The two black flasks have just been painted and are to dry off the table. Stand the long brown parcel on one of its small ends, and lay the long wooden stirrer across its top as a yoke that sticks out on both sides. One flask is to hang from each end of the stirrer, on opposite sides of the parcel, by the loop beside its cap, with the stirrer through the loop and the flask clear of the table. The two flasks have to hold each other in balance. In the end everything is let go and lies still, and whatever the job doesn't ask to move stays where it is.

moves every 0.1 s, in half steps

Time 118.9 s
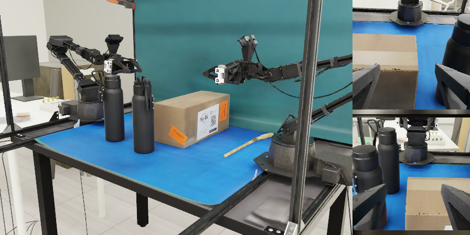C515 R525539542421502562562500579058 L458545597577511437437499422059

R501520519496504501500 L513512506504498499500
R502540536491508504500 L524526509507494498500
R511570565479512507500 L547546519513492497500
R509552550484508506500 L541538518511494499500
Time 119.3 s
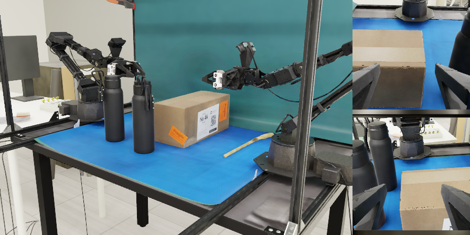C515 R525545547423504564564508576058 L461549598578513439438502421059

R514566560479508507500 L553552525517494499500
R514584568465500515500 L565570528521496500500
R525604588450498523500 L581586537522496502500
R531604590442492529500 L584590540519498507500
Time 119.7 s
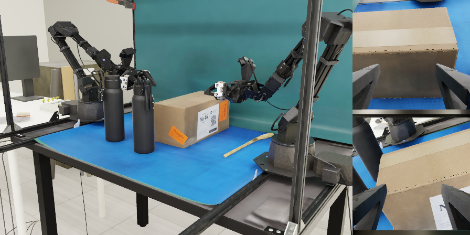C515 R529563562424514563564535569058 L474564603579523444440511421059

R524592584440488535500 L585588538516502511500
R521580574441486540500 L587580537511504511500
R520574570441488542500 L587580539508506515500
R520564564441490546500 L581572537502504515500
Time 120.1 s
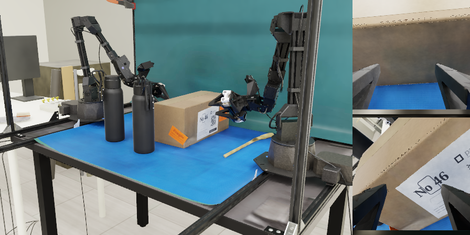C515 R532579574416519551546574549058 L488581609574535443436511424059

R518558561443492546500 L575564538495502517500
R510546555455494541500 L564540522490498512500
R502534552465496536500 L555522511490496506500
R499514533483498522500 L536504504494496500500
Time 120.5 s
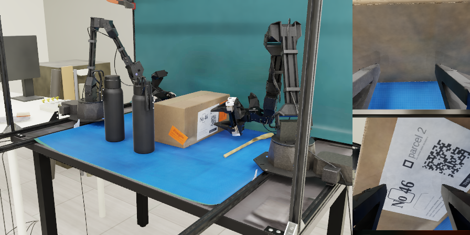C515 R534588582411513544526593526058 L496590612571540442436503424059

R500498516497498510500 L522492504
R502488509 L512486503
R504488507 L509484505
R504488507 L510484503
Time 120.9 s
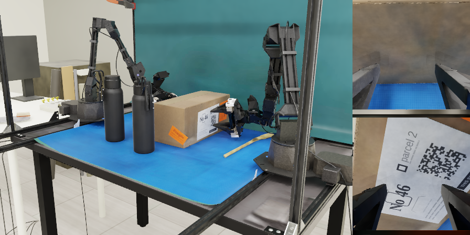C515 R533590584410511542522595523058 L498591612571540442436502423059

R505488505 L510484503
R503490505 L508484502
R501490504 L505488504
R501490502 L503490503
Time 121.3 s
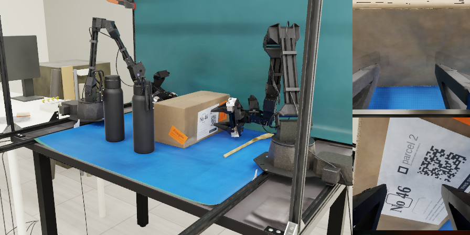C515 R533589584410510543522595523058 L499590612572539442436502423059

R501494502 L503490503
R500494500 L501494502
R500496500
hold
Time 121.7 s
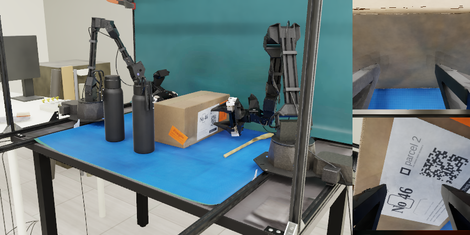C515 R534588585410510543522595524058 L499589612572538442437503423059

hold
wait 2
R492498508 L508502494
R483498516 L516500488
R466494509500496500500 L517490469499504498500
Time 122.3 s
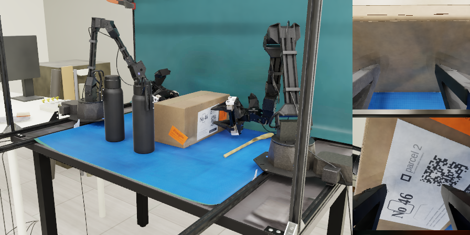C515 R533588587411509544522594525058 L501588613573537443438503422059

R452492499502490501500 L510486451497510495500
R460494493502492501500 L503492459497510497500
R464494494502492501500 L501492461499510498500
R464494494502492501500 L501492461499512498500
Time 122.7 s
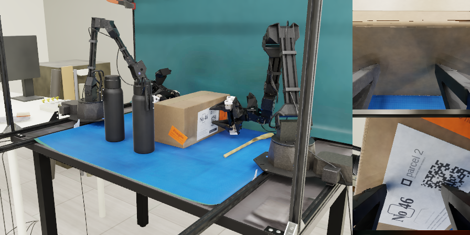C515 R532588587411509544522594525058 L502588612573537443438503422059

R464494494502492501500 L501492461499512498500
R464494494502492501500 L501492461499510496500
R464494494502492501500 L501492461497510495500
R464494494502492501500 L501492461497510497500
R464494494502492501500 L501494461497510497500
R465474492504492501500 L501472461500510494500
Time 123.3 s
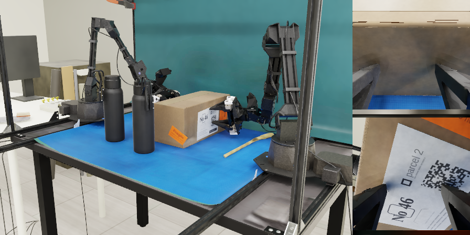C515 R532588587411510544522594525058 L502587612573537443438503422059

R467454493508492500500 L500450463501510490500
R463434490514492496500 L497430460506512485500
R462426487519492493500 L493420457512512480500
R457422484525494486500 L488418455519514478500
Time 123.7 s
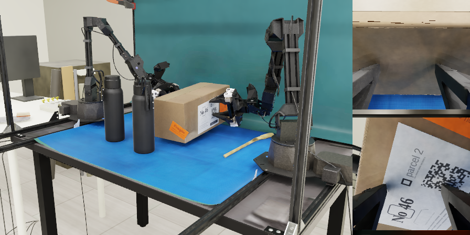C515 R532579587412511545527591531058 L501579612575537446438511422059

R452422480527496485500 L481418455523514475500
R444426478531498480500 L474422453526516472500
R439430479533498478500 L467430455529516469500
R437438480533500478500 L462438456531518469500
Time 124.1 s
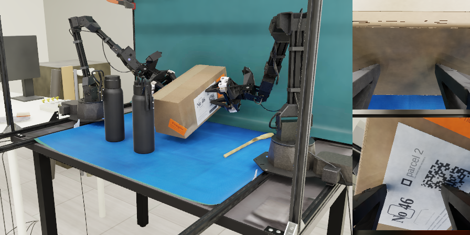C515 R528567586415514550541578547058 L498567612579535450440535428059

R437442480533502478500 L462442458531518471500
R440446483531504478500 L465450461529520471500
R444448484531506478500 L467454462529520471500
R450456486529506477500 L473462461529520471500
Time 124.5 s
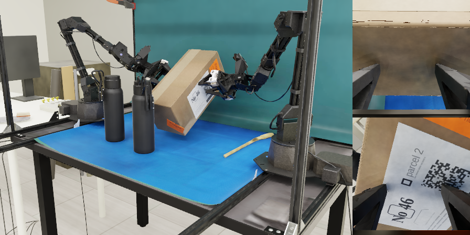C515 R523558585420517558556558559058 L494558612583530453445559441059

R456460488527508478500 L477466462527522470500
R465468490527508478500 L486478463526522472500
R471472492525508478500 L494484463526522472500
R481476495525508476500 L500488463527522470500
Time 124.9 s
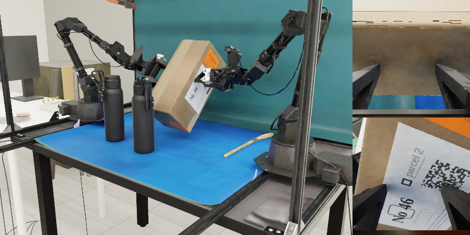C515 R520554583427519565567538564058 L493553612585526453453576456059

R487480496525510476500 L506490462525524470500
R494488500525510476500 L512498464525524470500
R499492502523510477500 L515502463525524470500
R503498505523508475500 L518506459524524467500
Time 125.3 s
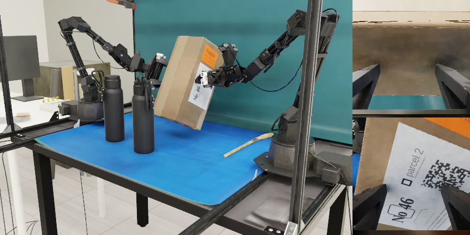C515 R522553583435520573576511564058 L496551613586518452467591474059

R507502506523508475500 L520510458524524467500
R509508507523508475500 L519516455524522465500
R506514508522508475500 L515520452524522465500
R502522507523506475500 L510528449522522467500
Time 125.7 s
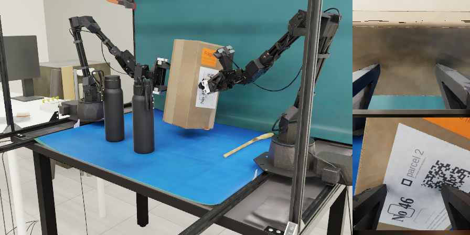C515 R526556583443520580578481560058 L501554614586508450488599494059

R496526507520504479500 L502534447519520470500
R492522506514502487500 L496530447515520477500
R484520506507500496500 L489528443508520488500
R482520505 L485524442504520493500
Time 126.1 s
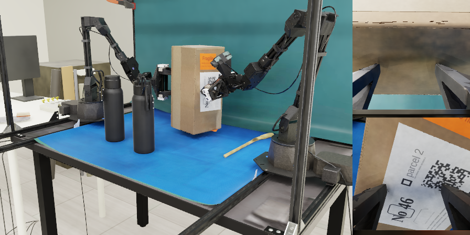C515 R527560583447519583576467556058 L503559615587502451499600503059

R480520505 L481524441503520497500
R481516503 L480522438503520497500
R481516503501496504500 L480522438503520497500
R481514503 L480520438504520495500
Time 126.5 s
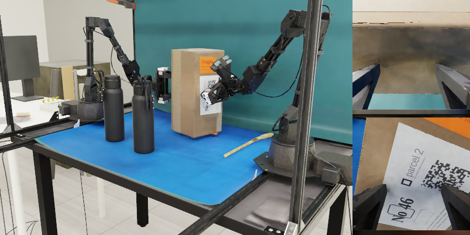C515 R527563583447518583576467556058 L503562615587501451500600503059

R480516505501498502500 L480520436503520497500
R480510505 L480516436503520497500
R481504503 L478510436502522499500
R479498502 L479506434501522498500
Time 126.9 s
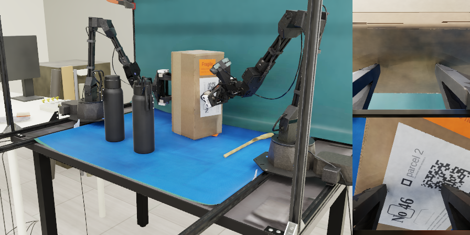C515 R527565584448518583576466555058 L503564615587501451501600504059

R481498503 L479504434502522499500
R481498503 L478504436502522499500
R481498503 L478504436502522499500
R481498503 L478504436502522499500
R481498503 L478504436502522499500
R481498503 L478504436502522499500
R492500500499498502500 L488502470500510500500
R503498497500500500500 L497500503500500500500
R510498486 L487500511
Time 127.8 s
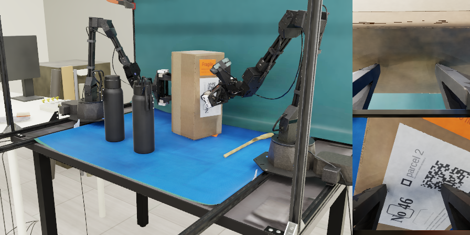C515 R528564583448518583576465555058 L503563615587500451502600504059

R517500478 L480500519
R534528468495500496500 L456502510501500504500
R551548465494500492500 L435504496504500509500
R559562467484498467500 L423502477513500520500
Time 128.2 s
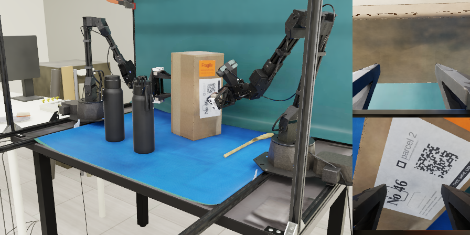C515 R534566578448520583574461555058 L496561617588503452501600507059

R561570469477496442500 L421500463522498531500
R558574471469492427500 L423500458525498536500
R556574472463490423500 L426500461523498536500
R552564479462490427500 L431500466523500538500
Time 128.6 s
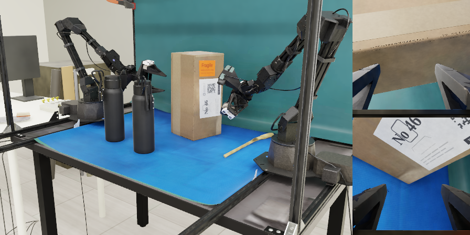C515 R544576573458548577553445564058 L486558611586521454487597520059

R546554484465488432500 L433500467520500539500
R544548485463482433500 L441490467521502535500
R542546485456478434500 L445486466520502533500
R540550484450476440500 L440478462521504537500
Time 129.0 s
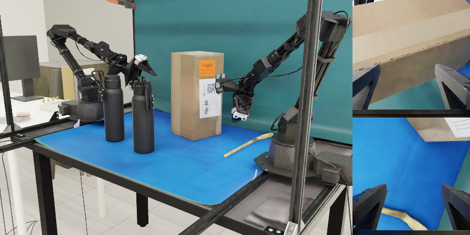C515 R552583570478577560518442580058 L475556606580544458468589532059

R538550484447472446500 L433472458521506543500
R537546486442464455500 L420464451523510550500
R535544485440458462500 L413460447524514555500
R529540485438454476500 L402450443529518558500
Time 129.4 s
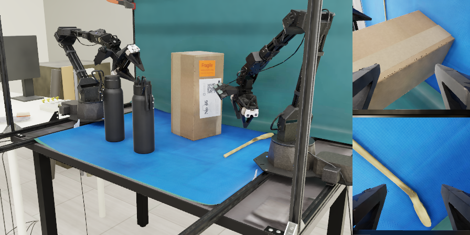C515 R559590568495596526476474593058 L460548597559572463445569546059

R527538485437452487500 L396446440534520564500
R523536486439450504500 L393446439540526563500
R521532485439448516500 L392446441544530564500
R516530486445450532500 L395452444548536559500
